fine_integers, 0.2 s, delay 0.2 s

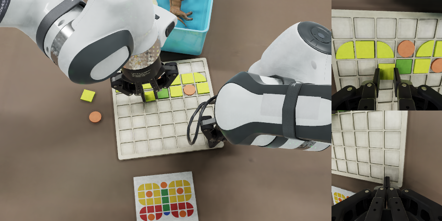R 367 -67 19, -8 35 -93, 20 -91 -36, 0. L 463 70 22, 3 -10 -99, 23 -97 10, 23. Camera -2 1 860, 46 3 -89, 7 -100 0
36670,-6704,1858,-27580,-3010,545,32,46297,6950,2249,30184,3475,249,2349

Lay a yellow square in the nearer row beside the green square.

35761,-7114,957,-27532,-2911,543,26,46919,7987,2025,30161,3523,142,0
